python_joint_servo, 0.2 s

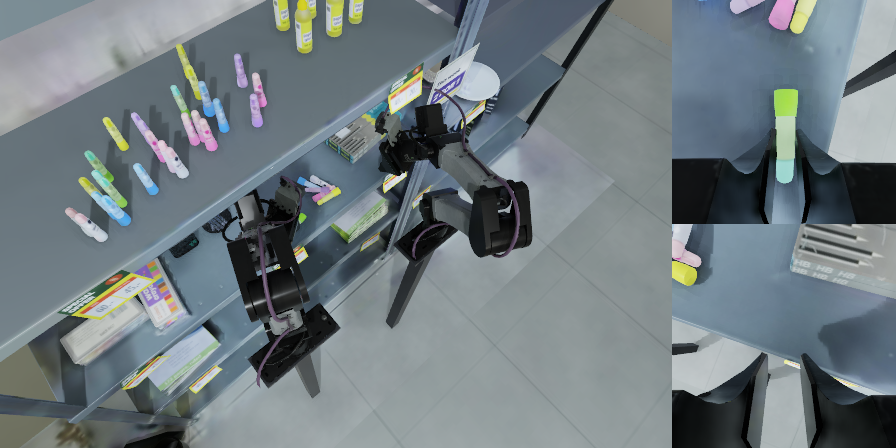R joints -26 44 20 -26 -35 -35, 217 -245 74, 73 29 -62, 37 -93 1, 26. L joints -19 84 27 5 41 37, 244 46 28, 24 -78 -58, -95 -31 3, 15. Camera -228 296 967, 37 -31 -87, -64 -77 0
right.servo_j([-0.452, 0.759, 0.356, -0.457, -0.614, -0.603])
right.gripper.move(0.026)
left.servo_j([-0.325, 1.458, 0.477, 0.090, 0.722, 0.646])
left.gripper.move(0.015)

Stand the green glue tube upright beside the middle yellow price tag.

left.servo_j([-0.321, 1.435, 0.524, 0.048, 0.731, 0.657])
left.gripper.move(0.000)
